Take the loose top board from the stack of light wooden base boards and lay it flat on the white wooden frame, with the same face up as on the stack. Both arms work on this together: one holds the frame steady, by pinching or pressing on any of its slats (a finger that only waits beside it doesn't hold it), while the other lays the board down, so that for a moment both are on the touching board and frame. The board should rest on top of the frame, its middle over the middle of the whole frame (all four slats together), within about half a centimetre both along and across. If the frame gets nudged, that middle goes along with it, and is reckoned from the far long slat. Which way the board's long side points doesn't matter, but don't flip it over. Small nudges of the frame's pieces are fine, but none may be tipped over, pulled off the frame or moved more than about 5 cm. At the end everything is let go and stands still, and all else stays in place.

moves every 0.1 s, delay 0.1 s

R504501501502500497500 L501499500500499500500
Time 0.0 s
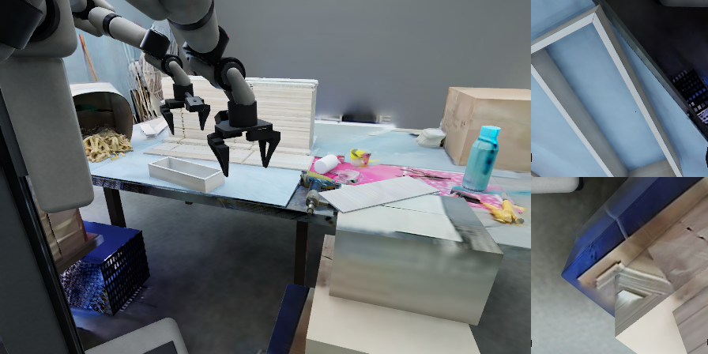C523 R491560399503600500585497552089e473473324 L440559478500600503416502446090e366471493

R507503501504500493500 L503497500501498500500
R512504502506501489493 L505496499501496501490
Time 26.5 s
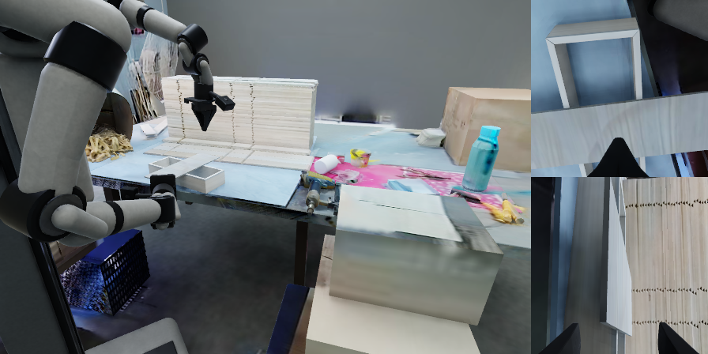C523 R422594463471507595503400508039e423553345 L452559481492600502442497418000e389467491

hold
hold
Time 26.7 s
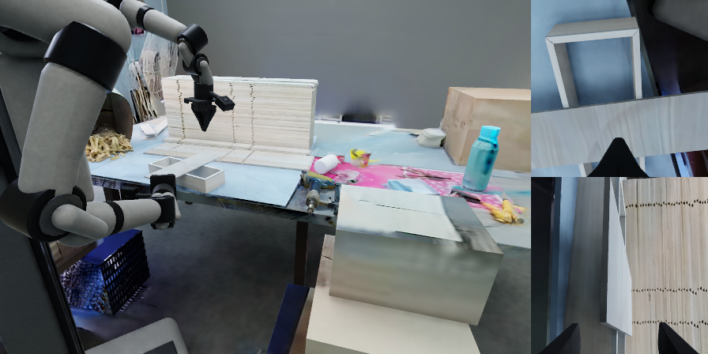C523 R422594463471507595503400508039e423553345 L452559481492600502442497418000e389467491

hold
hold
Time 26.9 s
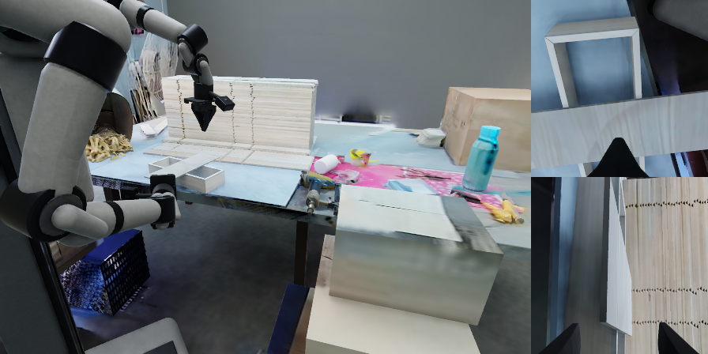C523 R422594463471507595503400508039e423553345 L452559481492600502442497418000e389467491

hold
hold
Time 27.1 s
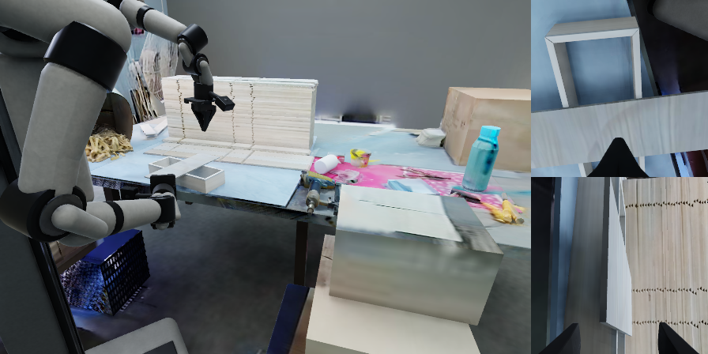C523 R422594463471507595503400508039e423553345 L452559481492600502442497418000e389467491

hold
hold
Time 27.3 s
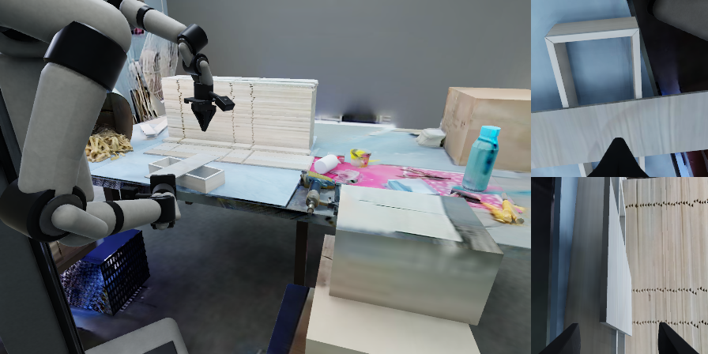C523 R422594463471507595503400508039e423553345 L452559481492600502442497418000e389467491

hold
hold
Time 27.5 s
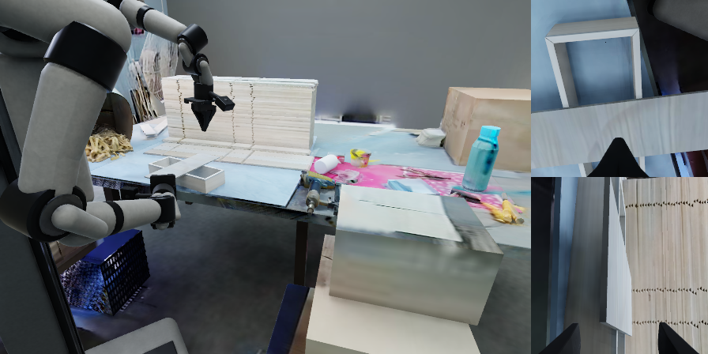C523 R422594463471507595503400508039e423553345 L452559481492600502442497418000e389467491

done
